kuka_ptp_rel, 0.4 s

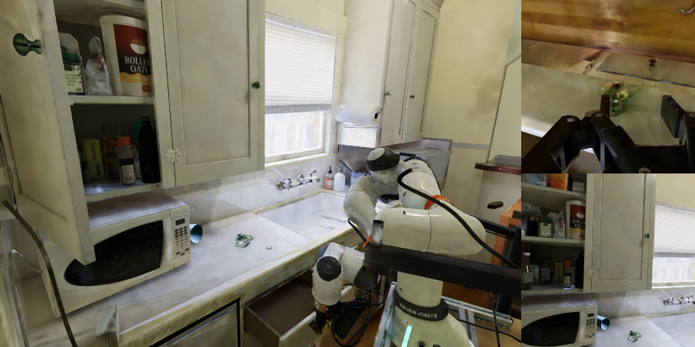R joints 103 -67 -122 -164 -125 98 105, 258 6 -117, 13 -38 -91, 26 90 -34, 52. Camera 1 806 632, 53 -81 -24, -84 -55 0

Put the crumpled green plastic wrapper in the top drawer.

PTP_REL {A1 -2.52, A2 -1.16, A3 19.16, A4 4.13, A5 21.62, A6 -2.78, A7 -7.80}
GRIP(73.8)
